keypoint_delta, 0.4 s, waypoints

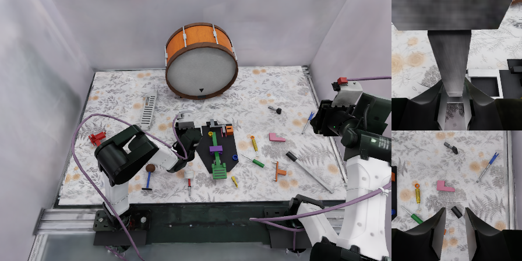R 377 592 382, -1 57 82, 100 0 1, 25. L -60 811 491, -7 30 95, 100 -2 8, 18. Camera 853, -2 86 51, 100 2 0

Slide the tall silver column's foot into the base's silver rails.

R500500500504500500495500500 L509497501490500499527500504
